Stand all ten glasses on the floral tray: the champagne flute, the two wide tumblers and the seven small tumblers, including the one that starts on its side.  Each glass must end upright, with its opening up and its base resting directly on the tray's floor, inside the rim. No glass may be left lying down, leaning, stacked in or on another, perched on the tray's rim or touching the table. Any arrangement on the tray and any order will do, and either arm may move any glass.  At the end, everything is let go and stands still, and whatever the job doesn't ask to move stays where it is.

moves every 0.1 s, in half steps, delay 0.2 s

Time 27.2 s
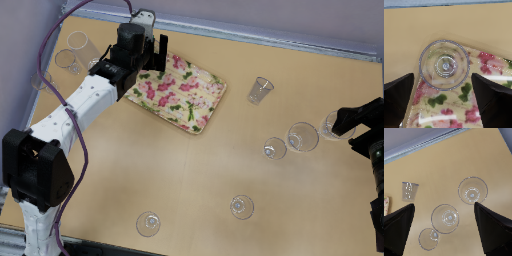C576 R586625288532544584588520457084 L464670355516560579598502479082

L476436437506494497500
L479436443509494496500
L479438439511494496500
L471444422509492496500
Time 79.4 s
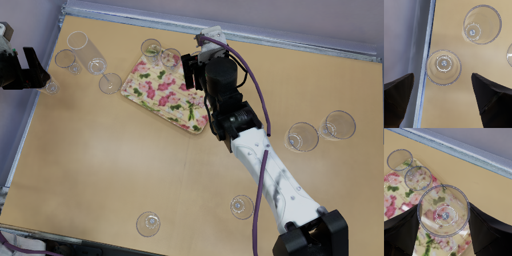C576 R501650335474535590596499528063 L383661333500573569600500500082

R472480515507492503490
R472480515507492503490
R474484515507494503490
R476484513507494503490
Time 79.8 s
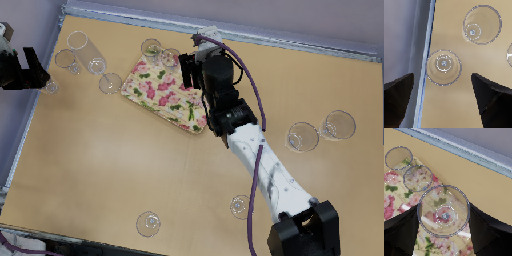C576 R499653337472536589595499530063 L383661333500573569600500500082

R477480508505494503490
R479474506507494505490
R479468506507494505490
R481468506507496505490
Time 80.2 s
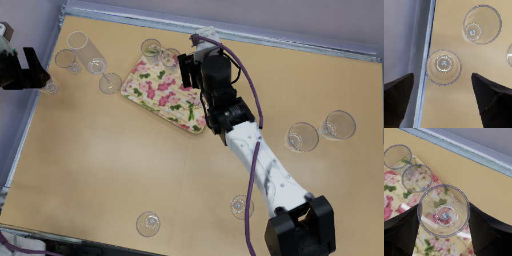C576 R499655338472536589595499531063 L383661333500573569600500500082

R481468506507496505490
R483472505507496503490
R484482501
R487494498
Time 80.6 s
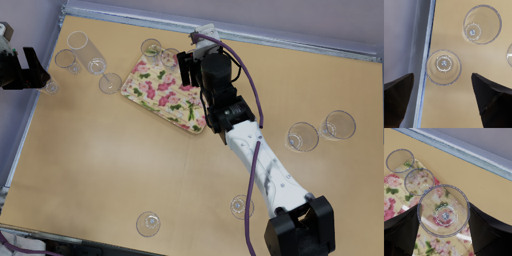C576 R498653339471534589595500531063 L383661333500573569600500500082

R493500497
hold
hold
R504502501
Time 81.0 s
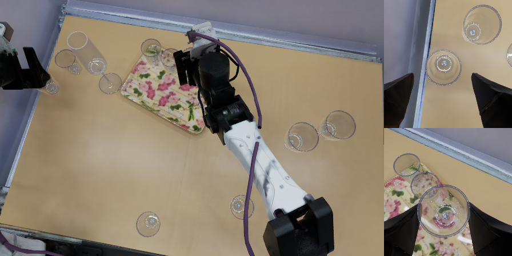C576 R496651339469533589594500533063 L383661333500573569600500500082

R504502501
R504502501
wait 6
R498530509
R493556518
R493566520
R493572518
R496552513
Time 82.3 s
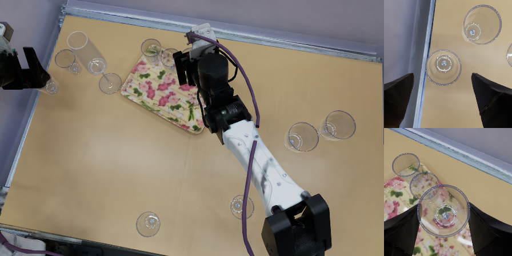C576 R495655340469533589594500533063 L383661333500573569600500500082

R494528513505500503490
R496518511507500505490
R498516509505500503490
R499520504
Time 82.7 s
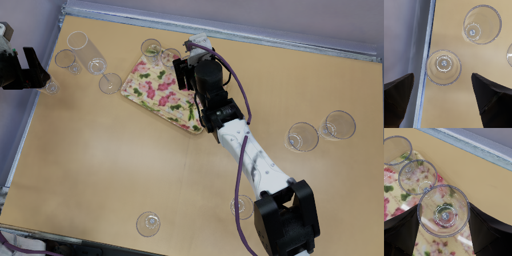C576 R494666342469535588594500533063 L383661333500573569600500500082

R498522500
R500526500
R500528498
R501534496
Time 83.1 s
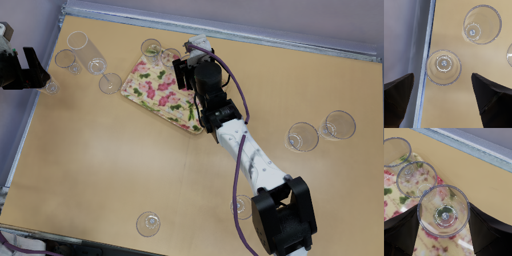C576 R494667343469533589594500533063 L383661333500573569600500500082

R501536496
R501532496
R501524496
R501518496
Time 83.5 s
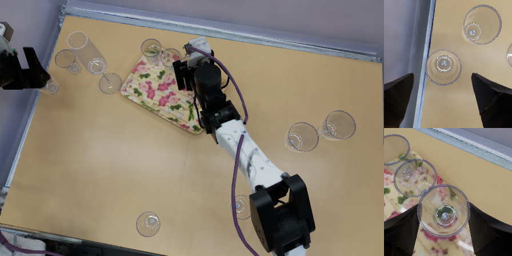C576 R494670343469532589594500533063 L383661333500573569600500500082

R501514496
R501514494
R501514494
R501514494
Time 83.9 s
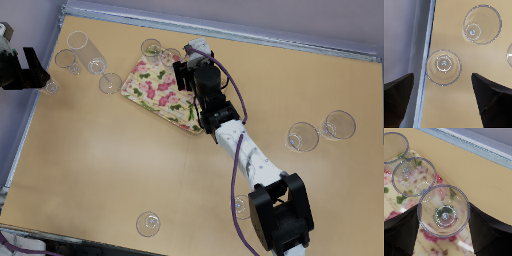C576 R494670343469532589594500533063 L383661333500573569600500500082

R501508496
hold
hold
hold
